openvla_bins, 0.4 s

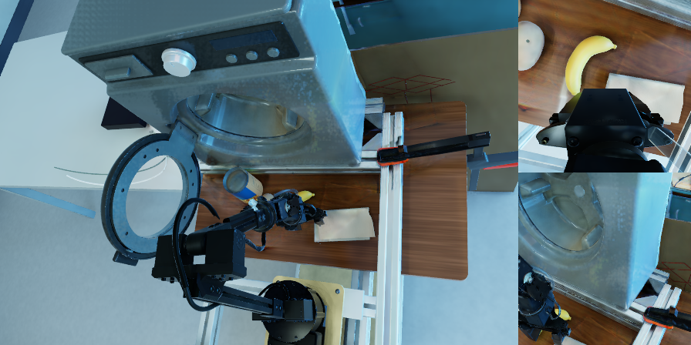R 100 102 815, 42 24 88, 89 -28 -35, 40. Camera 811, -41 -35 -84

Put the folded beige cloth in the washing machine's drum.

130 133 133 133 131 144 205
